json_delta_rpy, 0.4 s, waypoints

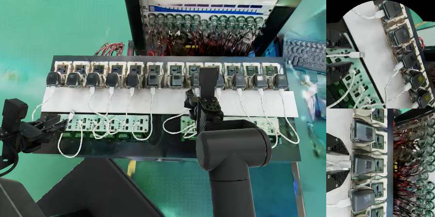R 520 -5 58, 45 50 -74, 74 -68 0, 29. L 126 238 38, 61 22 -76, 34 -94 0, 27. Camera 229 -148 724, 24 26 -94, 73 -68 0

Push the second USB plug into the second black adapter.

{"right": {"position": {"x": 0.1, "y": 0.0, "z": 0.0}, "grip": 0.28}, "left": {"position": {"x": 15.3, "y": 5.4, "z": -18.8}, "rotation": {"roll": 0.2, "pitch": 0.0, "yaw": -0.3}}}
